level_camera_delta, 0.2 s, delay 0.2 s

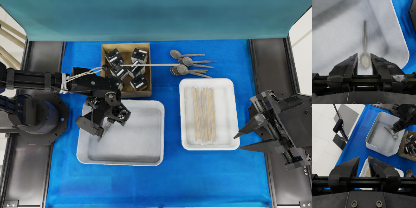R 190 456 39, -67 69 -27, -37 0 93, 20. L -182 734 147, -23 94 -23, -87 -10 49, 29. Camera 832, -1 96 26, 100 1 0

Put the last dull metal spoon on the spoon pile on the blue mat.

R500500500500500500501 L495506497499500503501
